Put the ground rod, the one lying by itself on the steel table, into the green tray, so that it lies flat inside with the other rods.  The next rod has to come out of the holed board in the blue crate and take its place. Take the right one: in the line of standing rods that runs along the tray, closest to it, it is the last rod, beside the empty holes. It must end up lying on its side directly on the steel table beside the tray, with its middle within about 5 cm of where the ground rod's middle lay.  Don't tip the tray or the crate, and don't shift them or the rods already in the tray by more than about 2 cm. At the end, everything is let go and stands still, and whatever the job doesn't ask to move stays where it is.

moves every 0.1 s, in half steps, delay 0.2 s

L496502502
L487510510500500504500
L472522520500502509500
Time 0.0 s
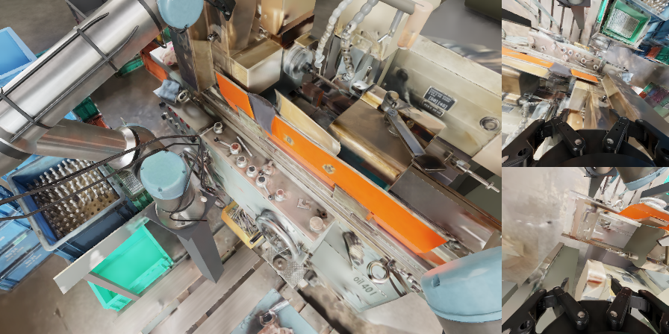C558 R700611314524588541413500550088 L480609437521588543411499546088

L451536533498504514500
L428552544496504520500
L403566553494506525500
L377580559489508529500
L352594561486510533500
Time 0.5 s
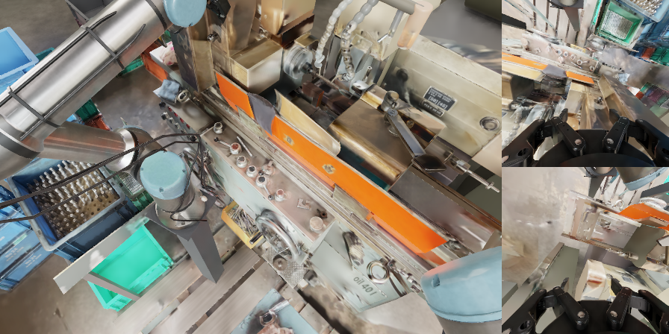C558 R700611314524588541413500550088 L475613440517589542412495547088

L328606557482510533500
L306616547479512532500
L287626534477514531500
L272632517473516528500
L322604505478512519500
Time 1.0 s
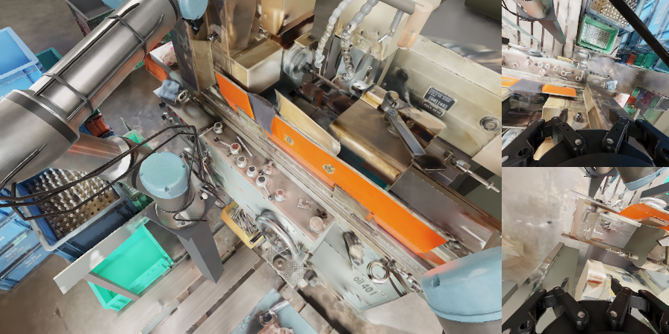C558 R700611314524588541413500550088 L453628449504594535416484552088

L315606490476512515500
L309610471475512512500
L291620453472514511500
L282628433470516507500
L332600441478512504500
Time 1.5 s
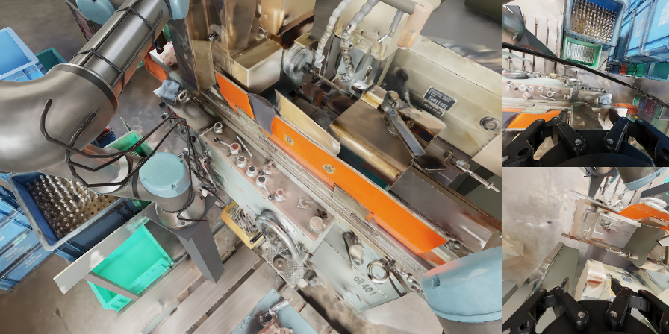C558 R700611314524588541413500550088 L423645450495597522422482560088

L337598428478512499500
L345596417479512497500
L346598404480512494500
L350598395481512493500
L367592394483512492500
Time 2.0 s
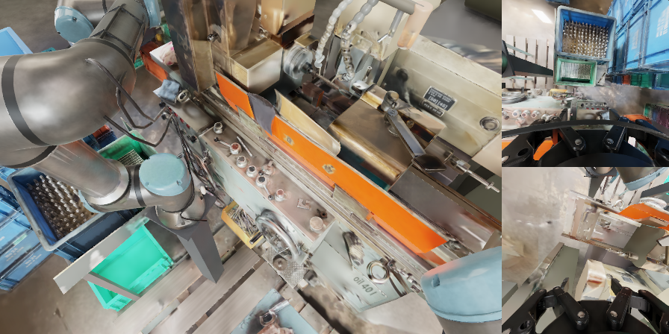C558 R700611314524588541413500550088 L395661440494599510427489567088

L388580400485510491500
L412566415488508492500
L438548436492506493500
L461530458496504495500
L478518477
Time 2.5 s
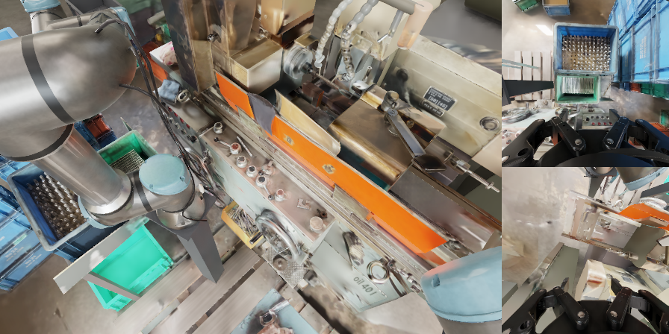C558 R700611314524588541413500550088 L376674425498600501431498572088

L488508488
L495504494
L497502497
hold
hold
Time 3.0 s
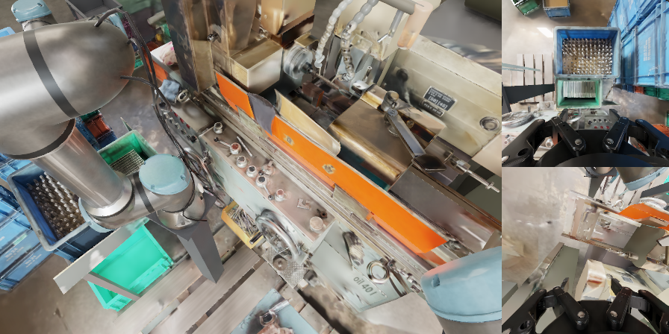C558 R700611314524588541413500550088 L372677421500600500432500573088

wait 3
L498504505
L490514520500504500500
L475532542500508500500
L457556570500514500500
L441584597500520500500
L426616618500526500500
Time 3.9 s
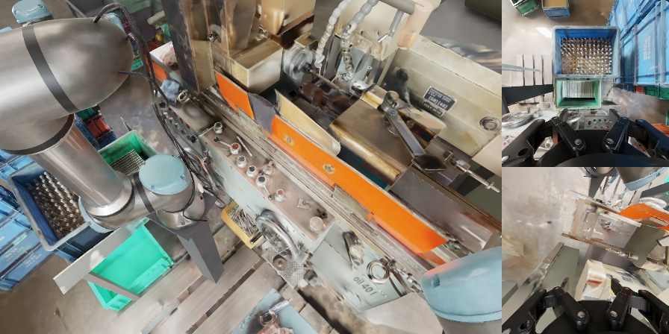C558 R700611314524588541413500550088 L371679423500600500433500574088

L416648633500530500500
L410682640500534500500
L408714639500536500500
L429674605500528500500
L432694595500530500500
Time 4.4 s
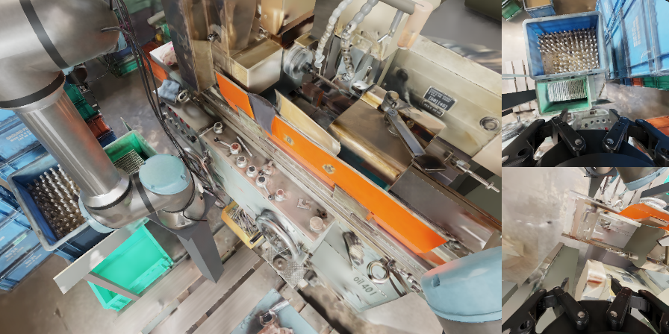C558 R700611314524588541413500550088 L360697441500600500443501582088

L436714585500530500500
L436744580501534502500
L452698559501526502500
L456708549501526502500
L463710535500526500500
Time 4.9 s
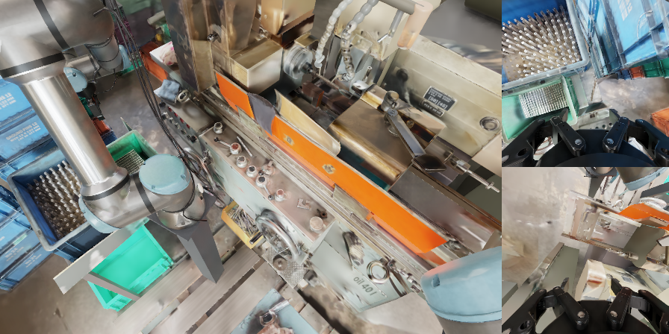C558 R700611314524588541413500550088 L349728456500600500457501591088

L470718525500526500500
L474710516500526500500
L484684508500522500500
L489638501500516500500
L493590499500510500500
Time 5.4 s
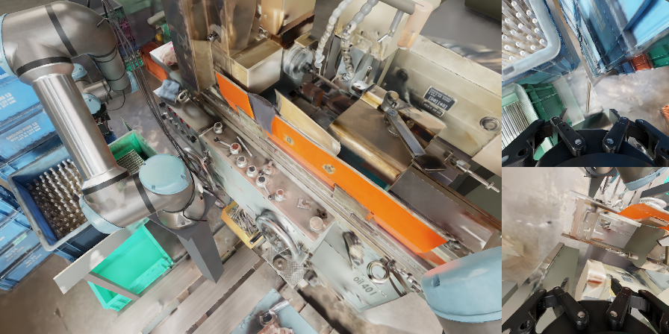C558 R700611314524588541413500550088 L344760461500600500470500595088

L496552500500506500500
L498526501
L498512501
L498506501
hold
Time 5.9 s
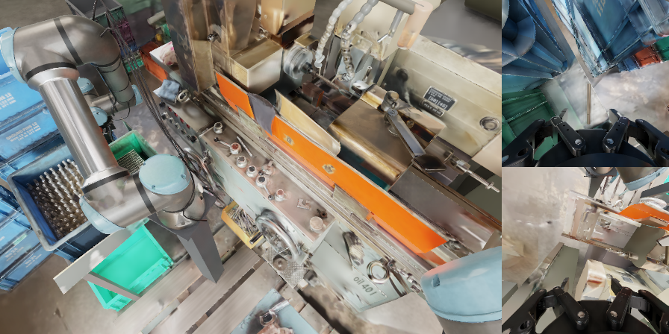C558 R700611314524588541413500550088 L343774461500600500476500597088

hold
hold
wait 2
L501510502500500500460
L501520502500500500460
L501530502500500500460
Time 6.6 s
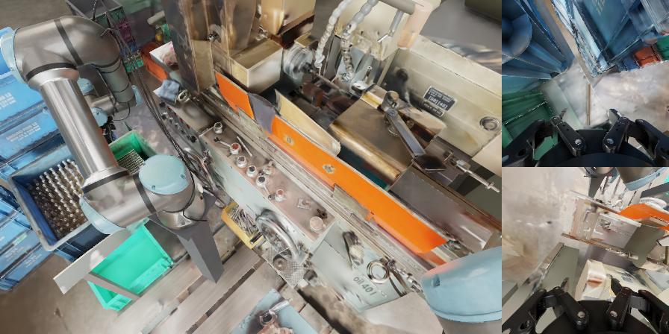C558 R700611314524588541413500550088 L343774461500600500476500597088

L502538504
L502540504500500500460
L502540504500498500468
L502534504500498500481
L502532504500498500481
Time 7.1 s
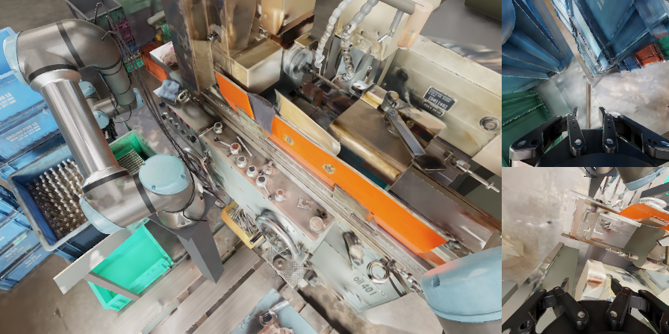C558 R700611314524588541413500550088 L343779461500600500476500597047

L502528504500500500488
L502528504
L502522504
L503520501
L503518501
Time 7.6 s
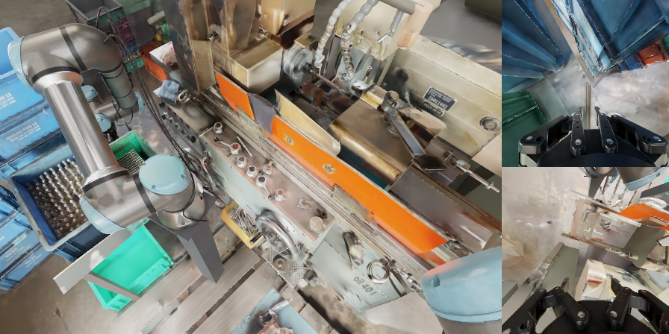C558 R700611314524588541413500550088 L343784462500600500475500597028

L503518501
L503518501
L503516501
L503516501
L503514501
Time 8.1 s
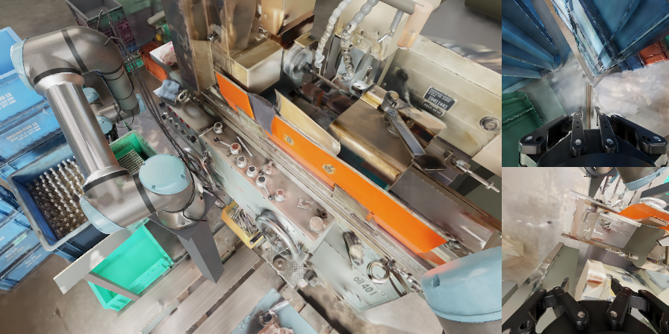C558 R700611314524588541413500550088 L343786462500600500475500597028

L501512502
L501510502
L501508502
L501506502500500500472
L503504501500500500472
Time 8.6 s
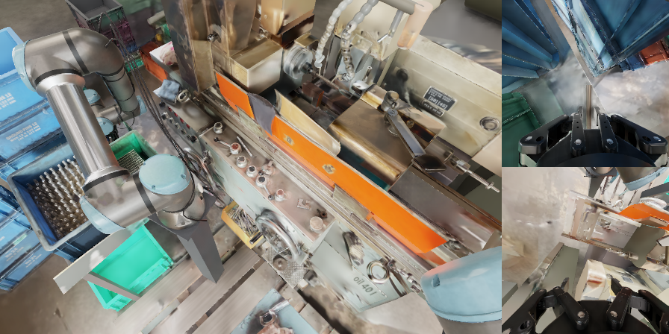C558 R700611314524588541413500550088 L343788462500600500475500597028

L503502501500500500472
hold
L504504498500500500484
L505498496500500500489
L505480496500500500489
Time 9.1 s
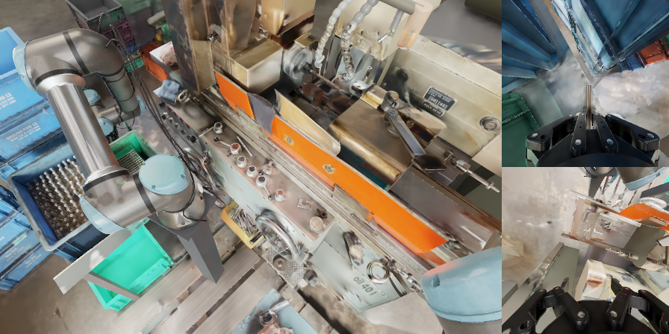C558 R700611314524588541413500550088 L342789462500600500475500597011

L504468498500500500489
L502468499
L501474502
L501482502
L501488502
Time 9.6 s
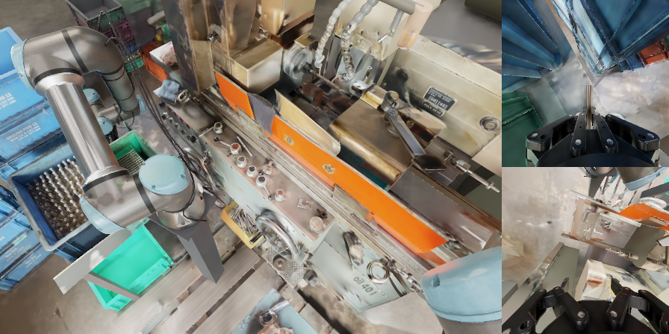C558 R700611314524588541413500550088 L343786461500600500475500597011

L501492502
L499494503
L500496504
L499496503
hold
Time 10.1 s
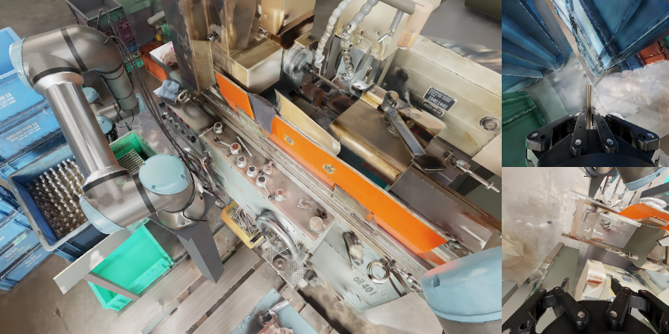C558 R700611314524588541413500550088 L343785461500600500475500597011

hold
L501478497500494500490
L503420488500476500490
L508344470500454500490
L517274446500432500490
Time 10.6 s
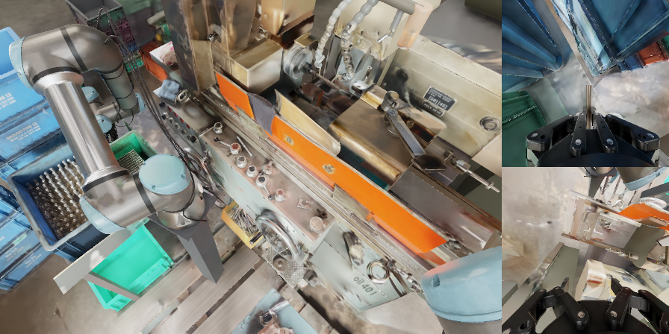C558 R700611314524588541413500550088 L343784462500600500475500597011

L516304449500442500490
L524286427500434500490
L530298418500436500490
L530328422499442498490
L524378438499458498490
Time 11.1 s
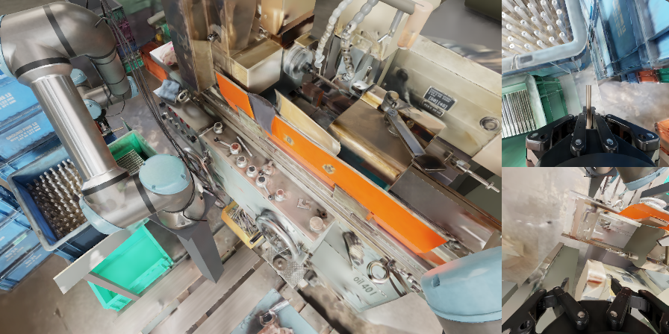C558 R700611314524588541413500550088 L345756456500600500449500586011

L517426459499474498490
L509462476500486500490
L505484487500492500490
L501494493
L499498494
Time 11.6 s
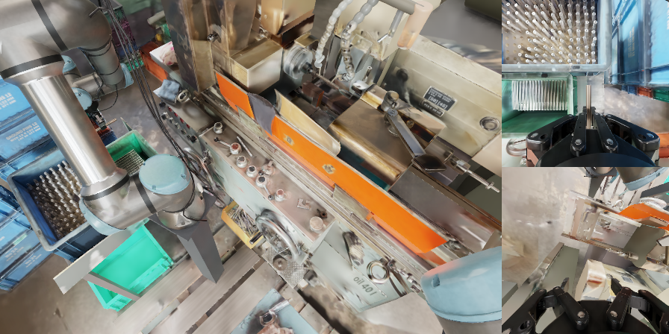C558 R700611314524588541413500550088 L348738448500600500432500574011

hold
hold
hold
hold
hold
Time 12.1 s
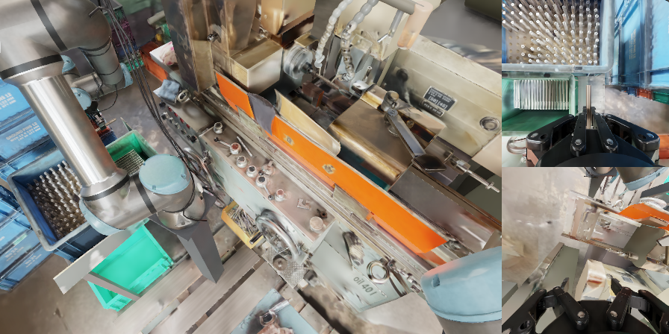C558 R700611314524588541413500550088 L349737447500600500431500572011

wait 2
L509510496
L529530478
L560556448
L593580415
L618592384
L633592359
L636580350
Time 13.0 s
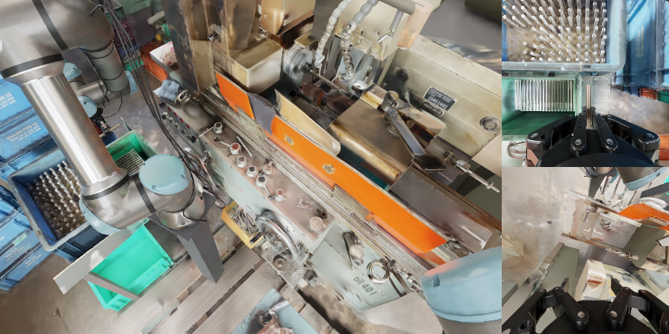C558 R700611314524588541413500550088 L354743441500600500431500573011

L624562357
L599542384
L567524421
L540512453
L521506475
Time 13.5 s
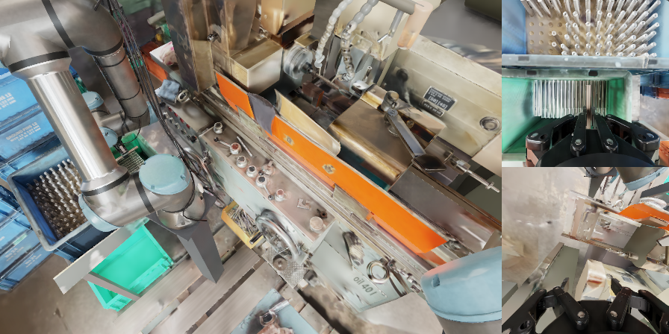C558 R700611314524588541413500550088 L372754421500600500431500573011

L510502489
L506502493
L503500497
hold
hold
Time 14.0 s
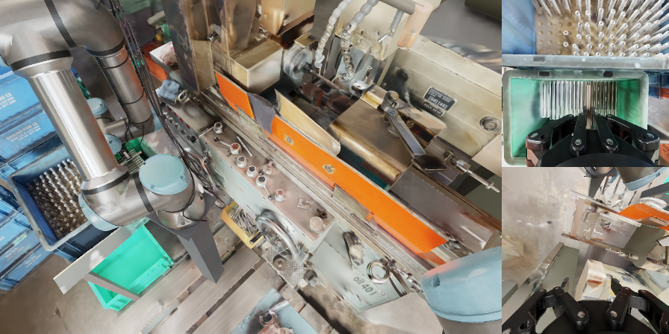C558 R700611314524588541413500550088 L376755417500600500431500573011

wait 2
L501510502
L501522502
L501532502
L499538503
L498540501
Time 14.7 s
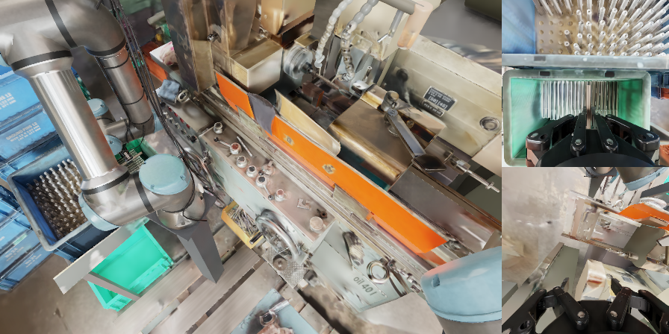C558 R700611314524588541413500550088 L376756416500600500431500572011

L498540501
L498534501
L498532501
L498530501
L498528501
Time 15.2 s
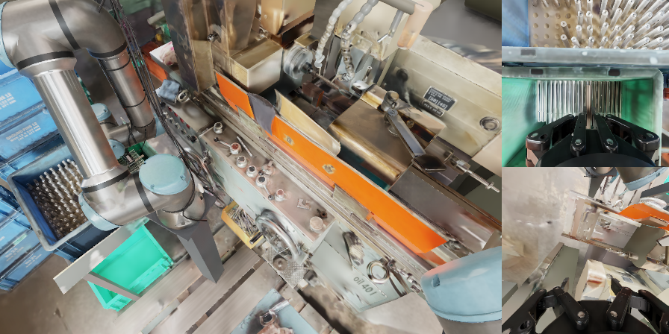C558 R700611314524588541413500550088 L376762417500600500431500572011

L500522500
L500520500
L500518500
L498518501
L498518501
